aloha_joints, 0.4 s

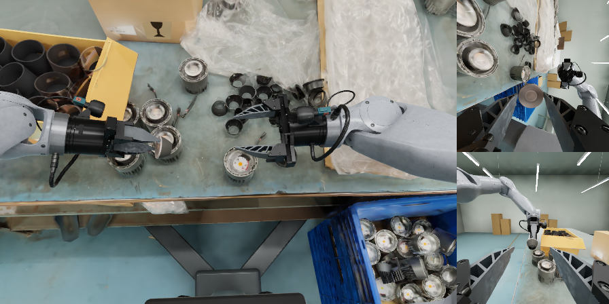R joints 2 -30 -37 -100 85 -35 50, 348 -33 235, -1 100 0, 100 1 0, 60. L joints 140 31 -103 -101 -137 43 -41, 343 142 185, 1 -89 -45, 1 -45 89, 44. Camera 101 -1 777, 36 -1 -93, -4 -100 0
[2.445, 0.539, -1.793, -1.766, -2.398, 0.750, -0.716, 0.53, 0.029, -0.525, -0.646, -1.749, 1.477, -0.612, 0.866, 0.72]

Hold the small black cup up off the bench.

[2.323, 0.708, -1.713, -1.900, -2.593, 0.655, -0.430, 0.00, 0.012, -0.466, -0.617, -1.730, 1.477, -0.596, 0.923, 0.73]
